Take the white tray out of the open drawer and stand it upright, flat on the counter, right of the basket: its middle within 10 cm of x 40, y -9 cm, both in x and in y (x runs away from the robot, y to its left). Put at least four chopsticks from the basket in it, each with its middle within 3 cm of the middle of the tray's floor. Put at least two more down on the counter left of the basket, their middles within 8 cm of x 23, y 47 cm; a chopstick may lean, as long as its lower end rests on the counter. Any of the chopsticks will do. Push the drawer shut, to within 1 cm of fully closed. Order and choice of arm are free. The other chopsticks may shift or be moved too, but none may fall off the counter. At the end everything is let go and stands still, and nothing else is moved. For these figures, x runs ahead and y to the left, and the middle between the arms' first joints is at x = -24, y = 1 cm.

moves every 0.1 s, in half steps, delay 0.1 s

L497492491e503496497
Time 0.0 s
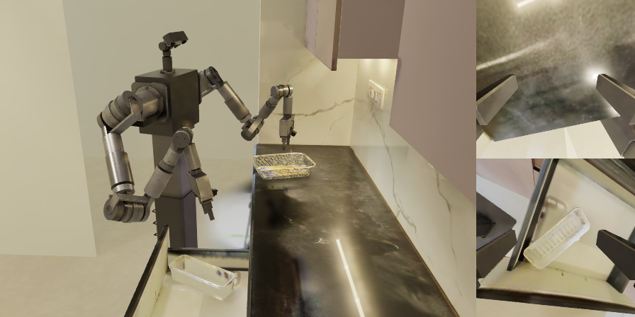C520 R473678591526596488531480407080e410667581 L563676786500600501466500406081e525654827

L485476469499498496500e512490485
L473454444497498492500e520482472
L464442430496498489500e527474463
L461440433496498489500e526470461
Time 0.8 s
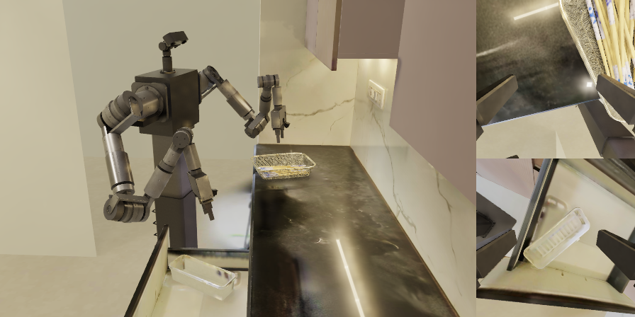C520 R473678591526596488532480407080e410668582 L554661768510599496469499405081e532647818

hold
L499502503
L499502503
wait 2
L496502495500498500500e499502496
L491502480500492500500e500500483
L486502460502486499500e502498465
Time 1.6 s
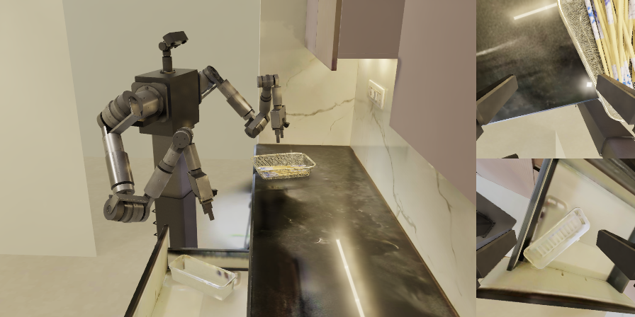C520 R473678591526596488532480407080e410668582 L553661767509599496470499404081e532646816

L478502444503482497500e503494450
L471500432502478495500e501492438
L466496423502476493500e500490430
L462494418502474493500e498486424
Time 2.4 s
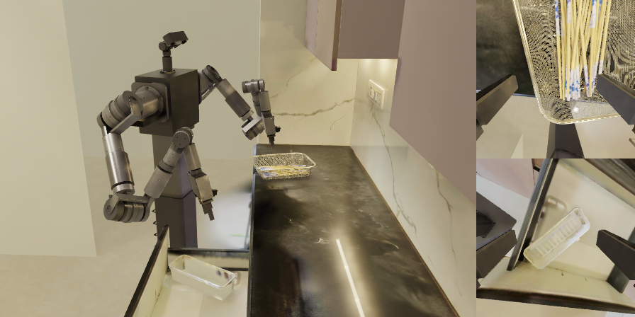C520 R473678591526596488532480407080e410668582 L541660742518598502506501400081e531643793

L474490456499488492500e493486456
L484494474498492494500e495490474
L493496488e498496490
hold
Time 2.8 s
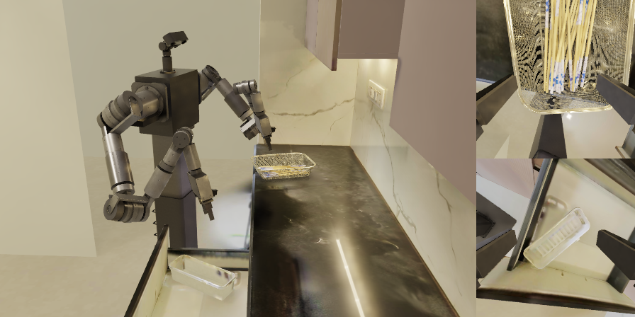C520 R473678591526596488532480407080e410668582 L535658733524597503517499401081e530640784

hold
hold
hold
L501502502500500500460
L501504502500500500460
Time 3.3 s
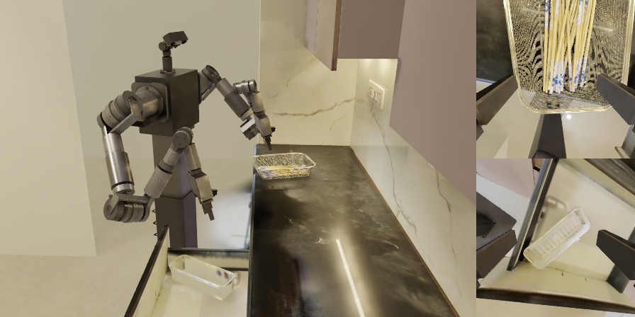C520 R473678591526596488532480407080e410668582 L535658733524597503517499401071e530639784

L500502500500500500464e516484514
L500500500500500500480e516482514
L506498504502500499491
hold
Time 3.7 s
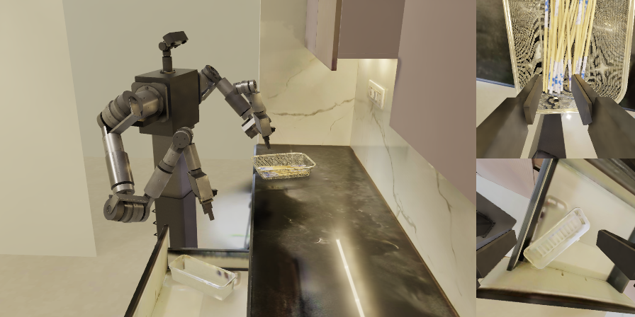C520 R473678591526596488532480407080e410668582 L535658732524597503517499401028e532638786

hold
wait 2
L499526485499500509500e495510504
L498584452496502529500e482534509
L498630437494500543500e471552515
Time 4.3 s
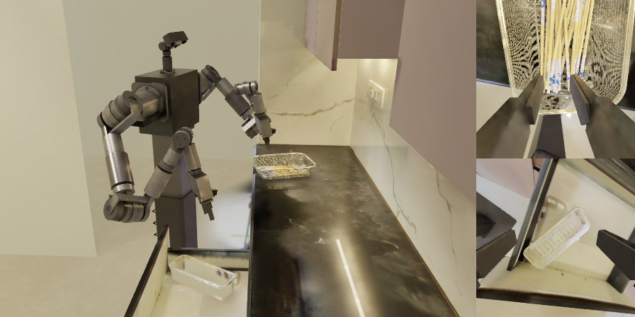C520 R473678591526596488532480407080e410668582 L536663729519598502516499401026e531639786

L499614456496496536500e474544511
L499554485499498515500e487522505
L497514499
hold
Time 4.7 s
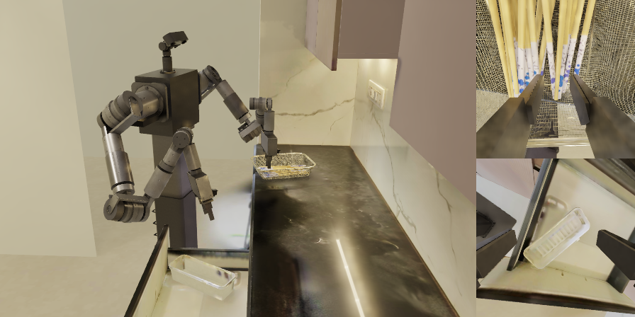C520 R473678591526596488532480407080e410668582 L535680722500600500516500401026e527646788

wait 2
L499518498e495508504
L497552497e488522515
L496562499e487526517
L496536506e491516512
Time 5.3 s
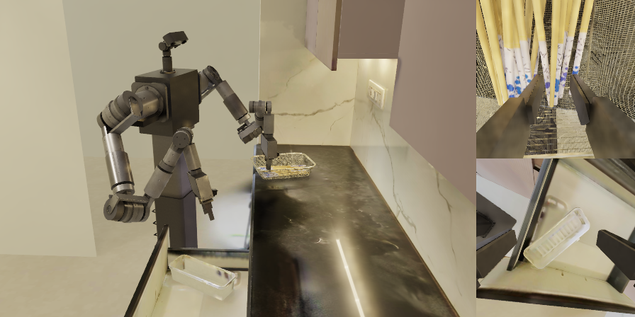C520 R473678591526596488532480407080e410668582 L535685721501600499516498401026e526648789

L498510505
hold
hold
hold
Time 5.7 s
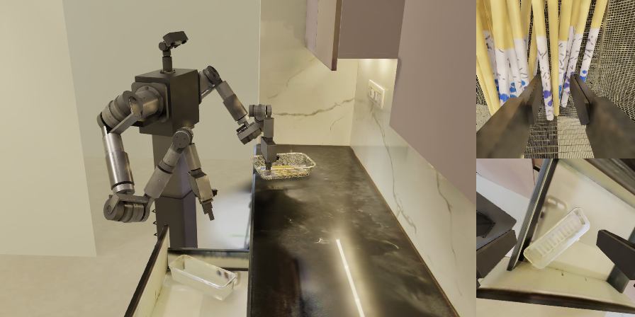C520 R473678591526596488532480407080e410668582 L535688721501600499516499401026e525650790

hold
hold
hold
L500500500500500500474
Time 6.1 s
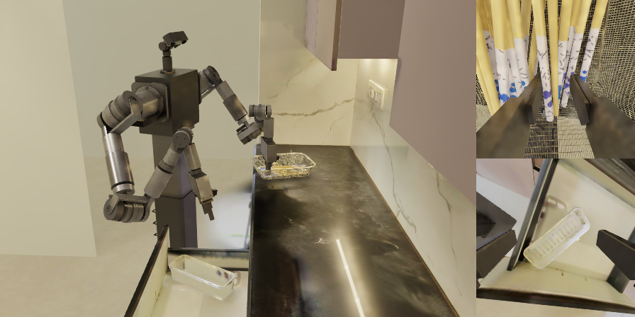C520 R473678591526596488532480407080e410668582 L535688721501600499516499401026e525650790

L499500498500500500474
L500500500500500500491
L500500500500500500491
L500500500500500500491
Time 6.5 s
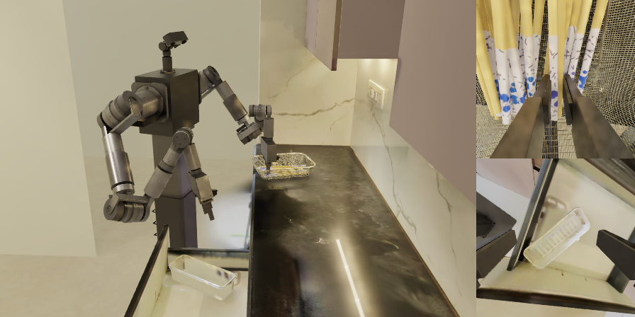C520 R473678591526596488532480407080e410668582 L535688721501600499516499401010e525650790

hold
hold
hold
hold
